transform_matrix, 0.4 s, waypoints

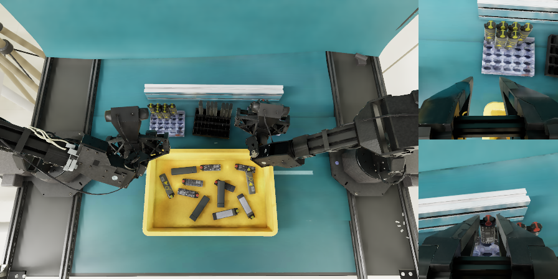R 175 -150 93, 92 -15 -36, -16 -99 0, 19. L 61 198 140, 67 5 -74, 7 -100 0, 31. Camera -158 24 806, 29 -1 -96, 0 -100 1
right matrix: 0.353 -0.156 0.922 0.175 -0.052 -0.988 -0.147 -0.150 0.934 0.004 -0.357 0.093; gripper: 0.019
left matrix: 0.736 0.069 0.674 0.061 0.049 -0.998 0.049 0.198 0.676 -0.003 -0.737 0.140; gripper: 0.031

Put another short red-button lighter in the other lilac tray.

right matrix: 0.355 -0.156 0.922 0.175 -0.053 -0.988 -0.146 -0.150 0.933 0.003 -0.359 0.085; gripper: 0.006
left matrix: 0.737 0.072 0.673 0.060 0.051 -0.997 0.050 0.198 0.674 -0.003 -0.738 0.140; gripper: 0.032
